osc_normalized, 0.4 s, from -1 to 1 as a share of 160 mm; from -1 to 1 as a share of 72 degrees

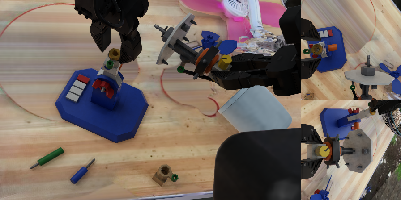R 444 -171 180, 48 49 -73, 71 -70 0, 30. L 475 51 216, 13 -13 -98, -67 -75 1, 37. Camera 4 201 850, 48 -26 -84, -16 -96 21

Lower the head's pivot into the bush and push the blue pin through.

[0.000, 0.000, 0.000, 0.000, 0.000, 0.000, 0.67, -0.252, 0.138, 0.134, -0.120, -0.128, -0.018, 0.29]
